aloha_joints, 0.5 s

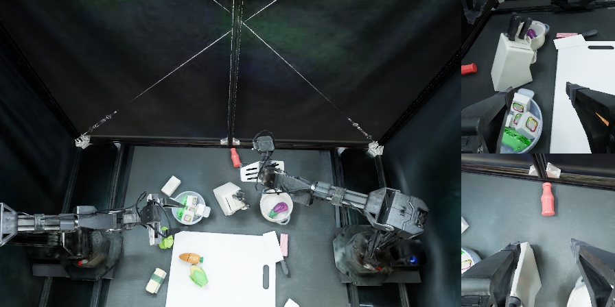R joints -26 4 18 -36 37 78, 265 -69 166, 56 34 -75, 27 -94 -22, 55. L joints 15 -31 69 9 -18 -1, 80 146 175, 18 -92 -36, -98 -16 -9, 60. Camera -216 17 1256, 44 -2 -90, 2 -100 2
[0.262, -0.537, 1.206, 0.154, -0.308, -0.020, 1.00, -0.451, 0.063, 0.323, -0.637, 0.647, 1.364, 0.91]

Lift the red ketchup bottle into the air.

[0.262, -0.537, 1.206, 0.154, -0.308, -0.020, 1.00, -0.511, 0.234, 0.222, -0.703, 0.599, 1.338, 0.89]
